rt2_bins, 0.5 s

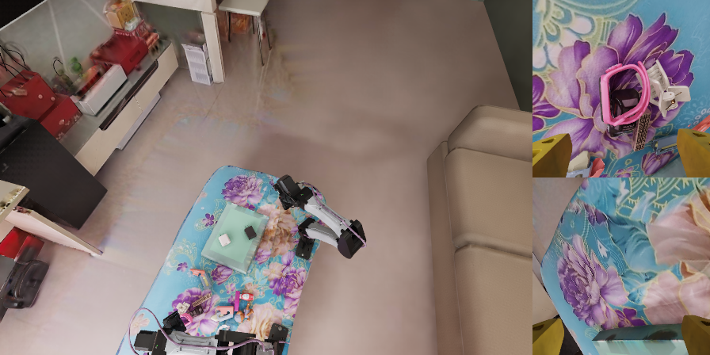R 187 -368 132, 46 -37 -80, -65 48 -59, 74. L 364 294 90, 19 -30 -94, 78 -53 33, 69. Camera 32 241 1269, 19 -50 -84, -94 -35 0

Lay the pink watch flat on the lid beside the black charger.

0 128 128 128 128 128 128 56 128 128 128 128 127 128 64
